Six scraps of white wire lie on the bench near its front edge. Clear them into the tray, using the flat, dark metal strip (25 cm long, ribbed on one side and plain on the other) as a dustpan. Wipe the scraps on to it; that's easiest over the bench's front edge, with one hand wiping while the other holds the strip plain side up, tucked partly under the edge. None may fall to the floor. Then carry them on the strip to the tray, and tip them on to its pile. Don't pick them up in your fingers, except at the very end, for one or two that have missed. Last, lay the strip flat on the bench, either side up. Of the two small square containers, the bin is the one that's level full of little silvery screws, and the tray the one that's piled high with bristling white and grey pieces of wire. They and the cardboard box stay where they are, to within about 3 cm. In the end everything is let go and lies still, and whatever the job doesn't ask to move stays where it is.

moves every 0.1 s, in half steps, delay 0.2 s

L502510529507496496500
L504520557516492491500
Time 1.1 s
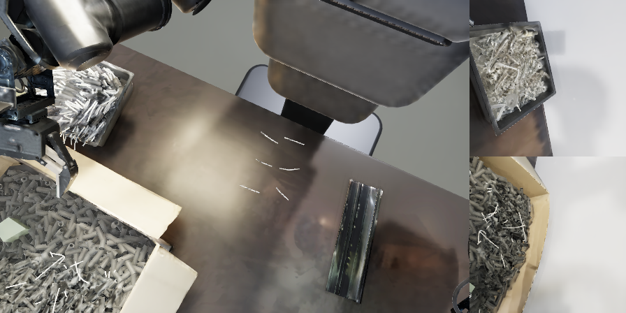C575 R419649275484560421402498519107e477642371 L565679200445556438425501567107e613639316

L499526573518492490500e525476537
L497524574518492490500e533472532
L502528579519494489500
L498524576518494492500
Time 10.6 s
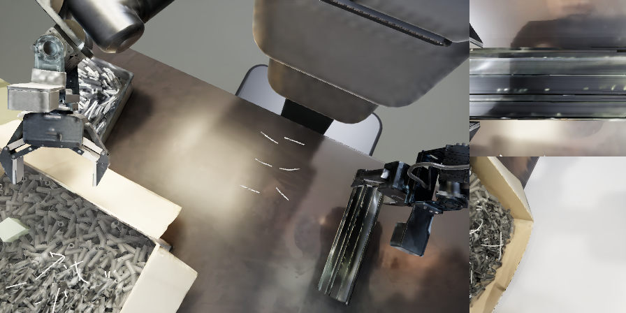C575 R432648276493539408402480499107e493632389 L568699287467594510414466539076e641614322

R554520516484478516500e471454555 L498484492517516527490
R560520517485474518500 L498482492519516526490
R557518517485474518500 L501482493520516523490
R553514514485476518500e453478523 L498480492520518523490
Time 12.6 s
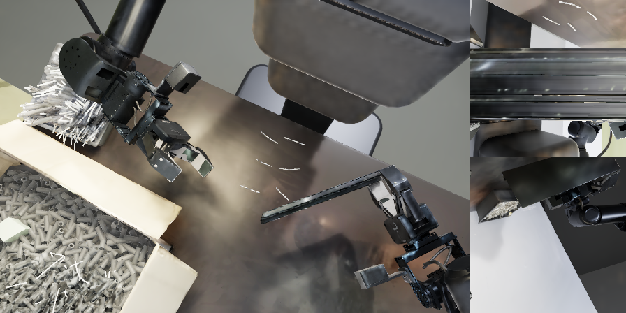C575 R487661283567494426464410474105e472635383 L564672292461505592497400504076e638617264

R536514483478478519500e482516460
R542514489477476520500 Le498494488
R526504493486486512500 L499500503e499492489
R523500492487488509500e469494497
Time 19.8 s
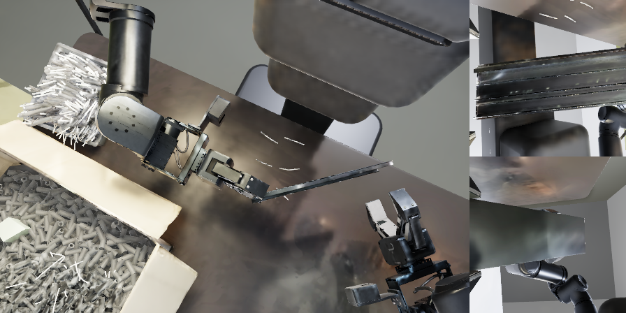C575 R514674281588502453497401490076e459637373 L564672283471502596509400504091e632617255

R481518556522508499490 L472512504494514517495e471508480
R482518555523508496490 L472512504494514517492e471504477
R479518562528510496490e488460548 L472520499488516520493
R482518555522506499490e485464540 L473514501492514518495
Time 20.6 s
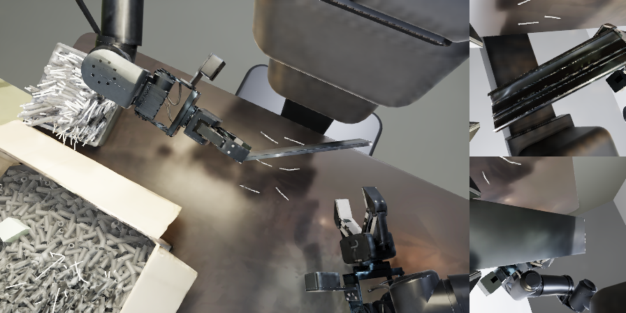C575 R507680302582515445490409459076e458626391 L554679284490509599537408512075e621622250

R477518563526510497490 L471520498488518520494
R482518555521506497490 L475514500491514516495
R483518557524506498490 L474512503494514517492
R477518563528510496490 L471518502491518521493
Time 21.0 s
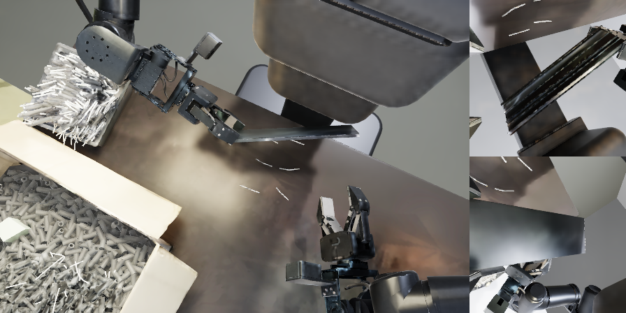C575 R503683311579522443485416447076e457619397 L549682284498514599549414513068e615623247

R483518557523508496490 L473512505492514518495e467498482
R483518557524508498490 L474514503492514518493e468494479
R477518563526510497490 L473520497488518520493
R482518558521506497490 L475514500493514516495
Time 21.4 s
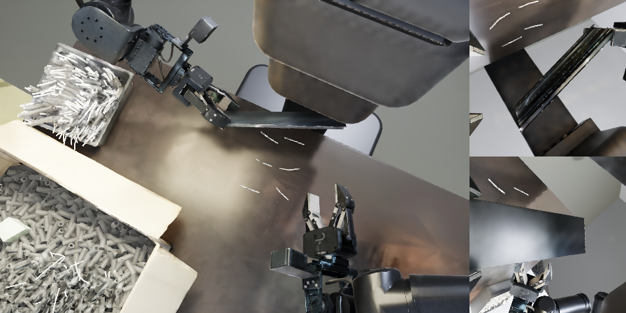C575 R499687323576530443479428434076e456612402 L543685285507521598563423512060e608625245

R483518557524506498490 L474512503493514516492
R479518562528510496490 L470518503491516521493
R483516557523508496490 L472512504494514517495e466494484
R484516559524506498490 L476514502491514516493e464492481
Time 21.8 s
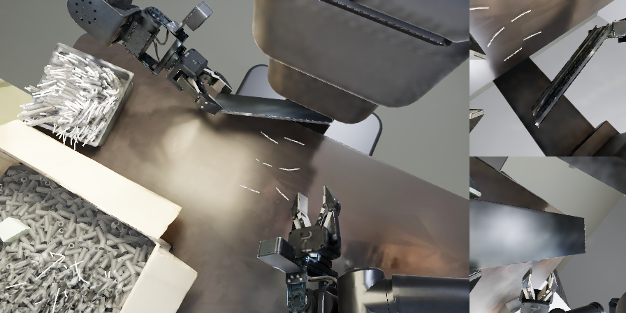C575 R495690334573538444473440424076e455606405 L538688285514529595574433510052e602626243

R478518564526508497490 L473520497486518521494
R483516557521506497490 L475514500491514516495
R482516555524508498490 L474514503493514516492
R477516563528510496490 L469518501491518521493
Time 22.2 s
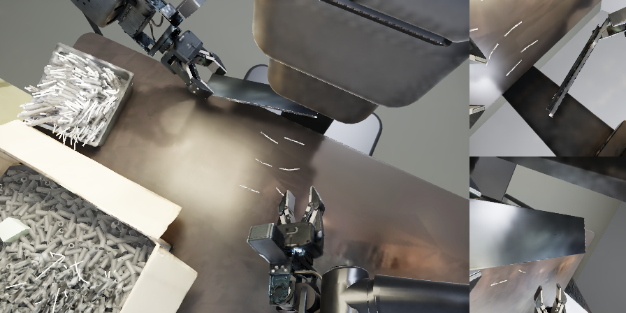C575 R491694345571546447467454417076e453600407 L533691285519537591583445505044e595626241

R483514557521506497490 L472514504494514517495e465494490
R483516557521506497490 L474516503491512516492e465492490
R480518563528510496490 L473520497488518520493
R485516556524506498490 L473514501492514518500
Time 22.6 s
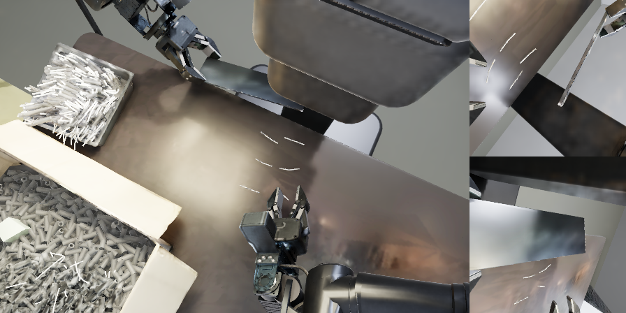C575 R487697355568553450461469413076e451596408 L527695286523545586590456499037e588626241

R486514558521506497490 L471514502491514516493
R480516563525508495490 L469518501490518519493
R485514556523506496490 L472512504494514517495
R487528546520506498490 L476516502492512518492
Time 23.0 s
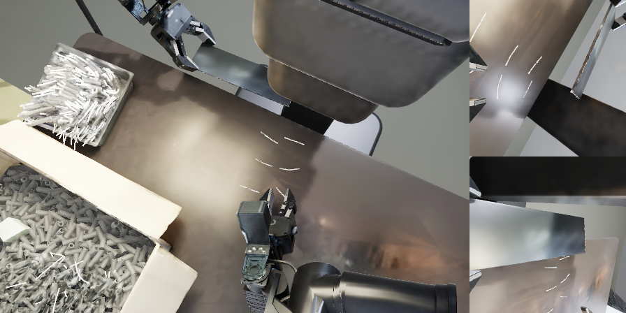C575 R483701366567560455455485412076e450594408 L522698285525555580595469491028e583626241

R488544548519506497490 L470520500489516522493e468494499
R488540536515504499490 L472512504493514516500e468494499
R491550509 L475514500490514515493
R499564498 L470518500488516520494
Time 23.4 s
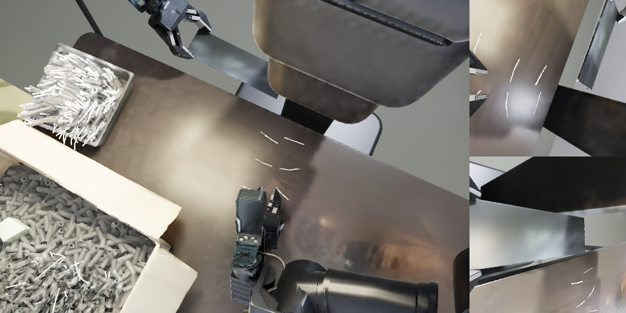C575 R480707377566565462451499413076e449596407 L516701286525563574597482483020e577626242

R500560491 L474514503494514517495
R496560484 L473514501494514517493
R496568489 L470518500488516520494
R497560486 L471514502491514516500
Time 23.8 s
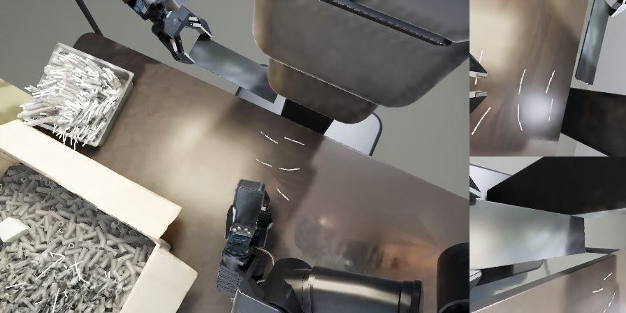C575 R480718379566565463451501413076e452607403 L511704286523570567596493474013e571626242

R519532464497512499490 L485506501497506506500
R545508453497520499490 L496502500
R552496474499514498490
R552492483499514498490
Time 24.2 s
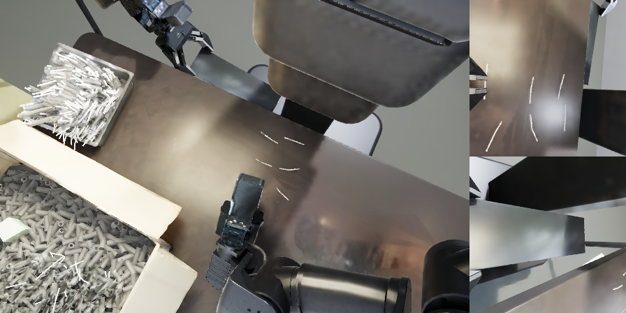C575 R482728375563566459446500416076e455618397 L507707286522575562595500467008e568626243

R546494475500518500490
R550494475499516498490
R530494488499508498490
R521496488499508498490 Le504508507
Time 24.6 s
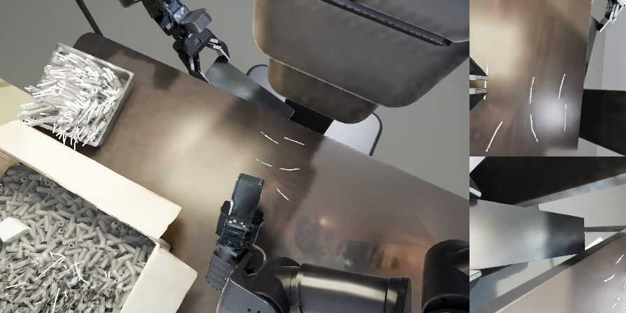C575 R491727369559565452437500422076e462615403 L507707286522575562595500468008e568626244

R519498485500510500490 Le507508508
R526496486500508500490 L496498502
R521496488500506500490
R515496490499506498490
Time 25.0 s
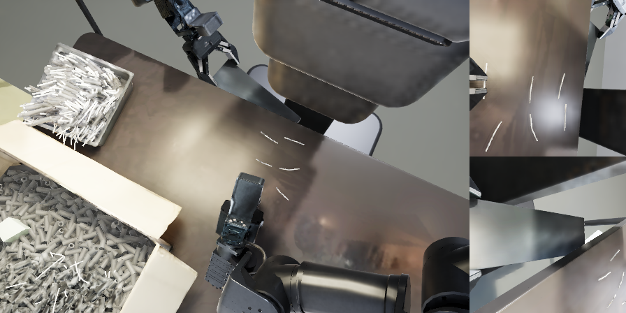C575 R496727367556565449433500426076e466614405 L507707286522575562594500467008e568627244

R511498492
R511498494498504501490
R510498492
R512498493500504500490
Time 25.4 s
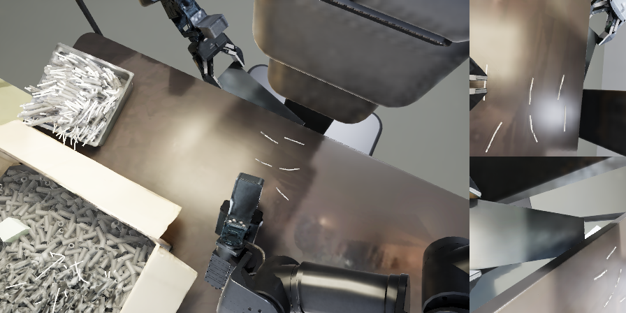C575 R499727365554565447430500429076e469613406 L507707286522575562594500467008e568627244

R511498492
R509498495
R504498498
hold
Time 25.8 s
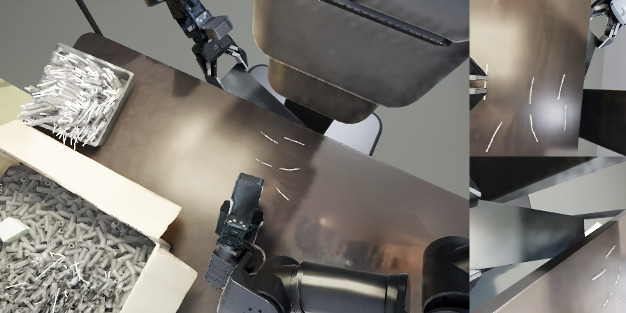C575 R501727364553565446429500430076e470613406 L507707286522575562594500467008e568627244

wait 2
L501506506503500501505
L502510512503500501505
L500512516504500498500
L498506513
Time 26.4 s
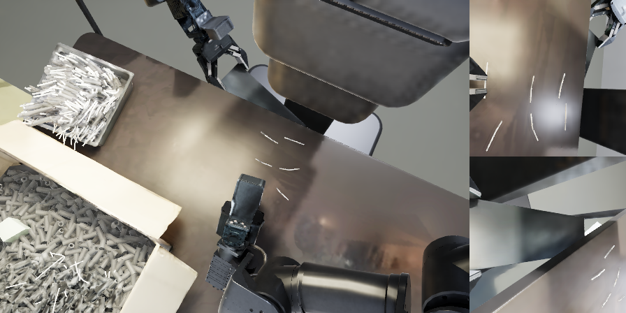C575 R501726364553565446429500430076e471613407 L507708286522575563594500467010e568627245

L500506512
L502508512502500499500
L501510515504500500500
L503512514
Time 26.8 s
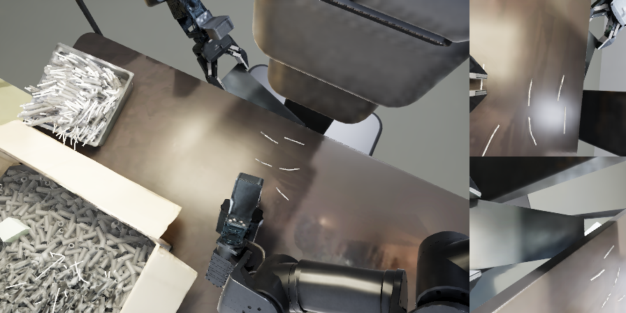C575 R501726364553565446429500430076e471613407 L507709288522574564595500468012e567628246

L502508512
L504506507
L506506506
L506506506
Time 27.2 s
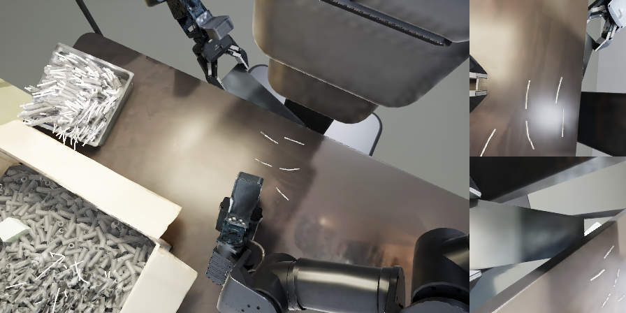C575 R501726364553565446429500430076e471613407 L507709289521573565595501468012e566629247

L504506507
L504506507
L506506506
L506506506
L506506506
L504506507
L504506507
L506506506
L506506506
L506506506
L504502507
L504498507
L510498518504500498500
L514500526505502497500
L517502534507504496500
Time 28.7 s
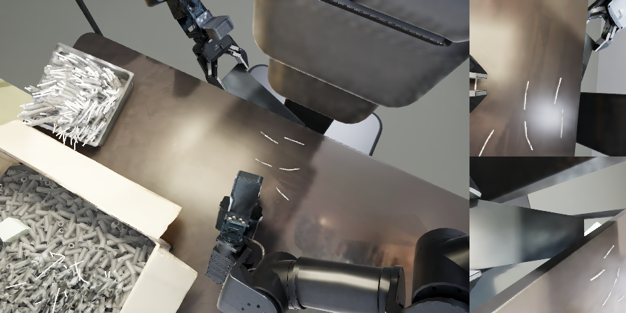C575 R501726364553565446429500430076e471613407 L507709290521573565595501468013e566629247

L517502536507504496500
L517500536505504497500
L516500537505504497500
L517502534505504497500
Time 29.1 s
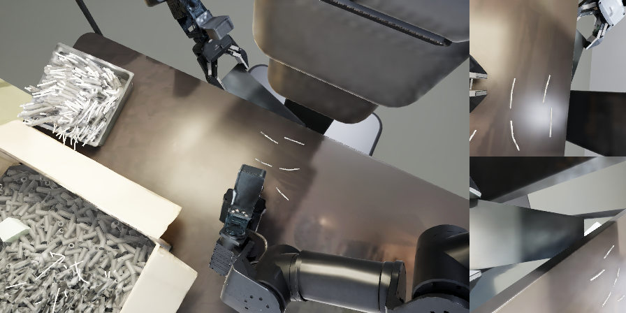C575 R501726364553565446429500430076e471613407 L509709295523570568594501467013e568630249

L519502535505504497500
L517500536505502497500e514516517
L517500536505502497500e512516518
L512498534506500499500
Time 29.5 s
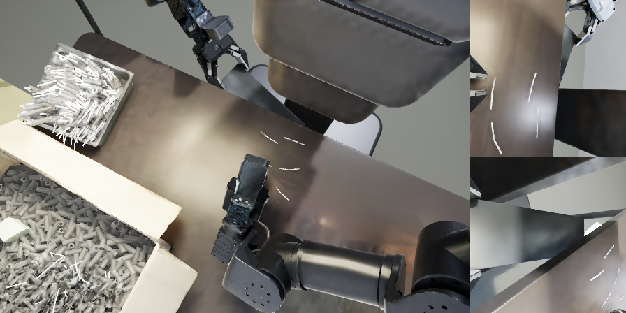C575 R501726364553565446429500430076e471613407 L512709301526567570594500465013e569632250

L513500532506500499500
L513500532
L514500533504500498500
L516500537505500497500
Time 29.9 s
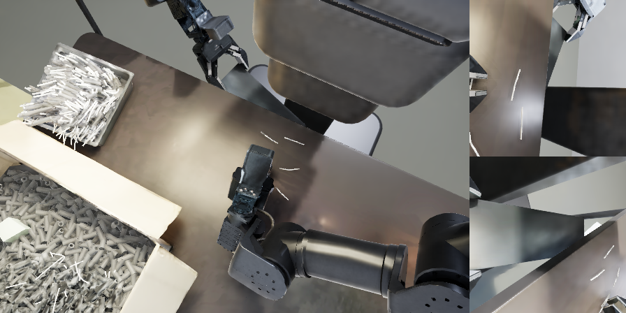C575 R501726364553565446429500430076e471613407 L514709307526564572594500465013e571634253

L517502539
L517502539504500498500
L518500538506500499500
L518500538e520514519
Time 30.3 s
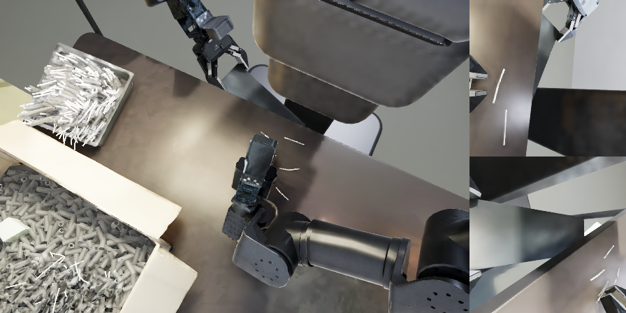C575 R501726364553565446429500430076e471613407 L516709313526562574594500466013e573636254

L519502540504498498500e520514521
L513500541505496497500
L513500536
L514500538504498500500
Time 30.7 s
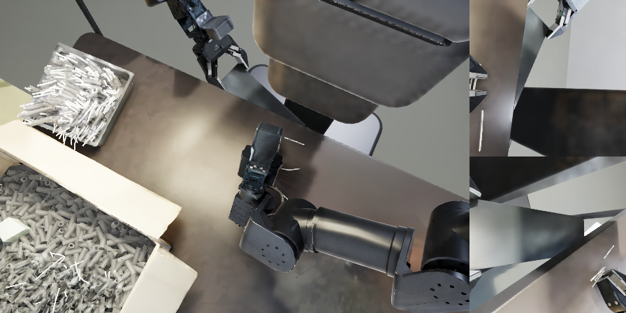C575 R501726364553565446429500430076e471613407 L519709320526560576594500467013e576638257

L517500539
L518500538504500498500
L518500538
L517500536504502498500
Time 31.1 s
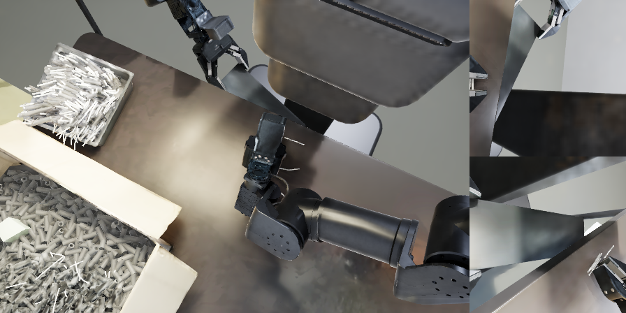C575 R501726364553565446429500430076e471613407 L521709326525558578595501469013e579639259

L517500534
L514500533504502498500
L514500533e509510520
L514500533e512510521
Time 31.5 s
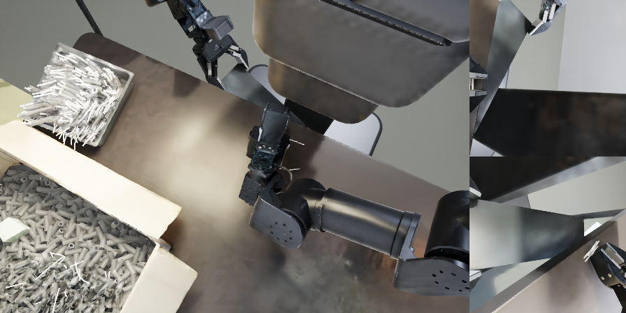C575 R501726364553565446429500430076e471613407 L524709332525556579595500469013e580640262

L510500531504500498500
L506484511
L503468494500500500500
L498474462496500505500
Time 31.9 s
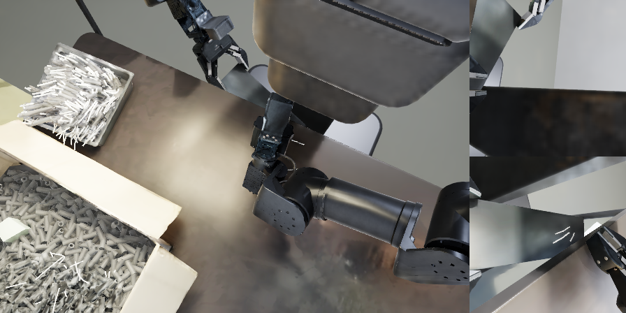C575 R501726364553565446429500430076e471613407 L526709337527555579595500468013e582642264

L494492435491500505500
L493500424490500503500
L491498425493500504500
L492500422493500504500
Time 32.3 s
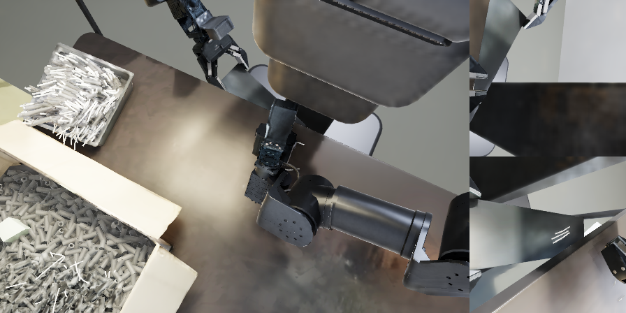C575 R501726364553565446429500430076e471613407 L527706329526558577595500468013e585640260

L494502423490500503500
L493502424490500503500
L493500424490500503500e504488482
L493502424490500503500e502488483
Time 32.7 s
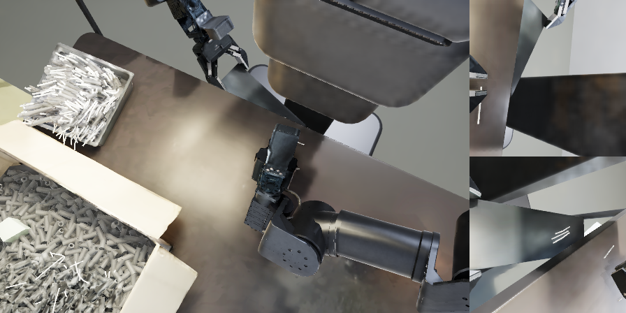C575 R501726364553565446429500430076e471613407 L526706315525562574594500467013e586636254

L492502427493500504500
L493500424492500502500
L492500427490500503500
L495500453495500503500
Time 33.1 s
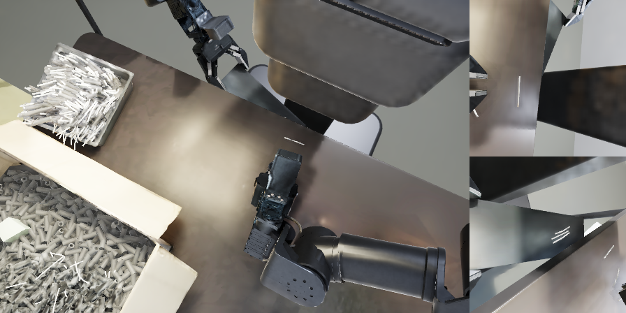C575 R501726364553565446429500430076e471613407 L525706300525567570594500466013e586634250

L496500463496500502500
L496500463496500500500
L495498462
L495498471496500502500
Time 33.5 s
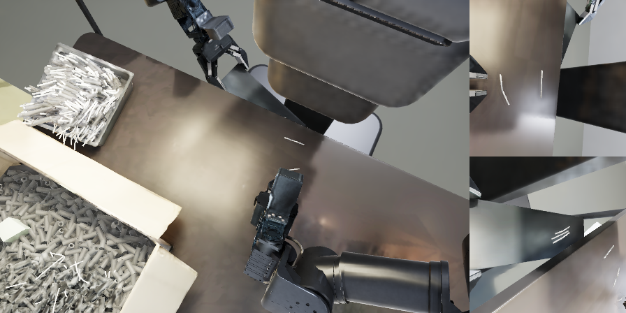C575 R501726364553565446429500430076e471613407 L525707291524570567594500466013e585632247

L496500477
L496500480
L497498481496498502500
L496498484
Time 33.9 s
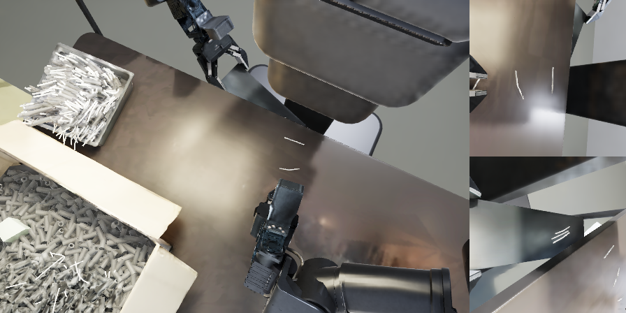C575 R501726364553565446429500430076e471613407 L524707285524571566594500466013e585631246

L496498484
L496498484
L494498489
L494498494
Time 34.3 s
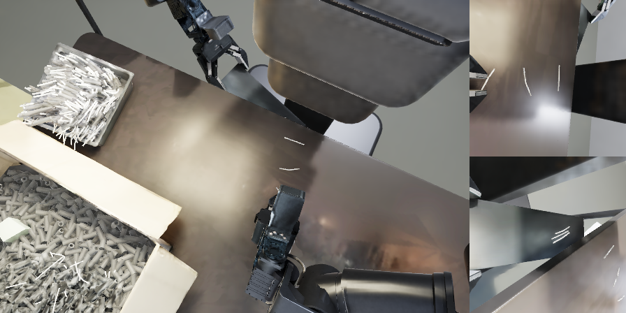C575 R501726364553565446429500430076e471613407 L525707282523572565594500466013e585630245

L495496498
L495496498
L496496500
L496496500
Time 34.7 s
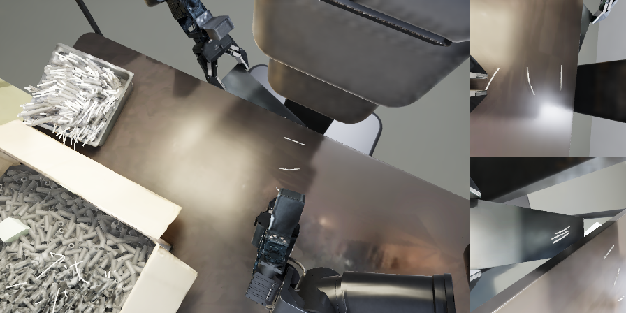C575 R501726364553565446429500430076e471613407 L524707281523572565594500467013e584630245

L496498500
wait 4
R523500487 L506508511502490499500
R544500476 L509518520505478497500
R559496470 L514516522504486498500
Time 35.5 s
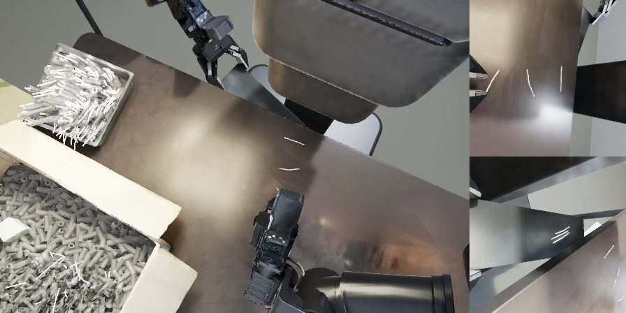C575 R501727364553566446429500430076e471613407 L524707281522572566595500468013e585630245

R560498472 L511510517
R538498482 L507504521503500501500
R515498494 L512504530506498499500
L515502535506498499500
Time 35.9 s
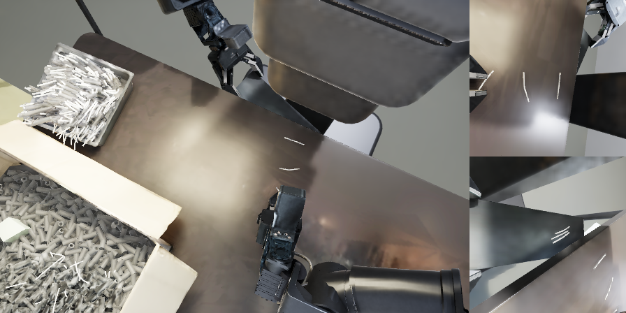C575 R511726358553565446429500430076e476612408 L525709285517571568597500475013e588631246

L513502536505498497500
L513502536505498497500
L517502539508498498500
L517502539508498498500
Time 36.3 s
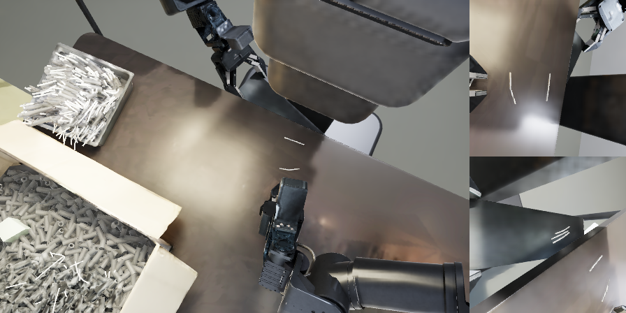C575 R512726358553565446428500430076e477612408 L526709290516569571597501477013e590632248

L517502539505498497500
L518502540505500497500
L518504540506500499500
L518504540
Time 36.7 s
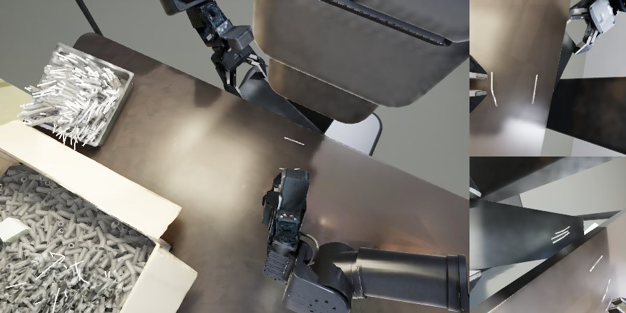C575 R512726358553565446428500430076e477612408 L527709296515566574598501480013e592633250

L518504540505500497500
L517502543505500497500
L516502541505500497500
L519502542506502499500
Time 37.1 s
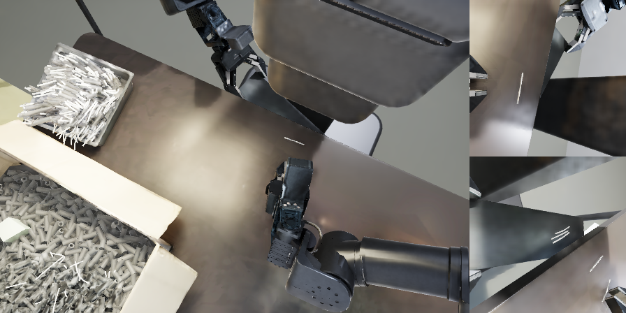C575 R512726358553565446428500430076e477612408 L529709302514563576598501481013e594634252

L519504542e512512521
L517502543504504498500e510512522
L512500543505504497500
L510500540506504499500
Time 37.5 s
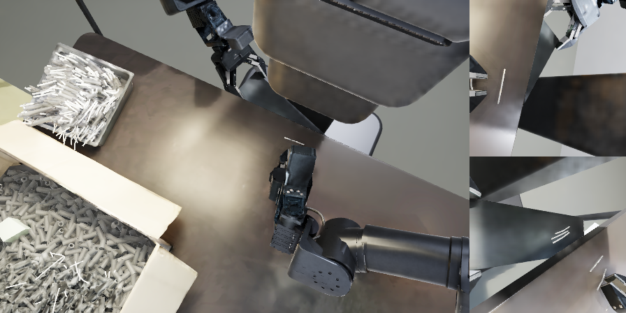C575 R512726358553565446428500430076e477612408 L532709310515561578598501480013e596636254

L511500542504504500500
L515502544504506498500
L514500547505506497500
L515500544504506498500
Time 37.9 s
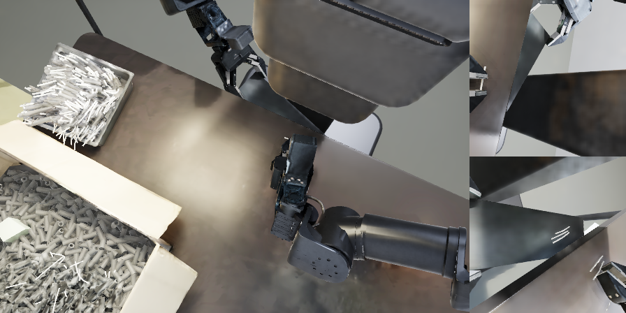C575 R512726358553565446428500430076e477612408 L533709316517559579598500478013e596637257

L516500541504506498500
L514500542504506500500
L513500541504506500500
L514500538504506498500
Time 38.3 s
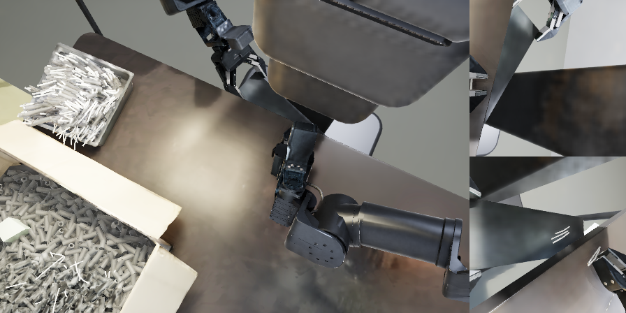C575 R512726358553565446428500430076e477612408 L534709323520557579597500476013e595639260

L515502535
L515502535504504498500
L513500536
L511484524
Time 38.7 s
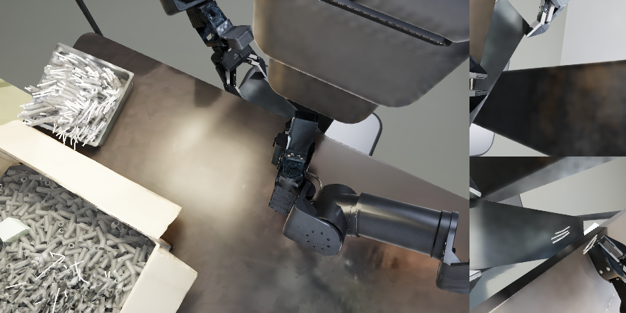C575 R512726358553565446428500430076e477612408 L536709328522556580596500473013e595640262

L513466511
L519464480500494500500
L521468452498488501500e559478483
L518476442496488500500
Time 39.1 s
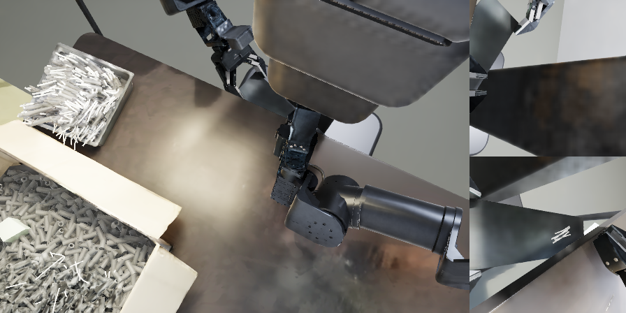C575 R512726358553565446428500430076e477612408 L537705331522555580596500473013e598639262

L519474446496488500500
L522470445496486500500
L517474443494488501500
L516474441494488501500
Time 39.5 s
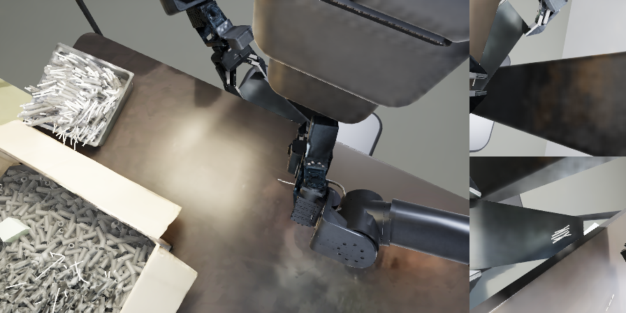C575 R512726358553565446428500430076e477612408 L541699320515557581598499482013e608634258

L516472439496486502500
L517476440496486500500
L517474440494488501500
L518472442494488501500
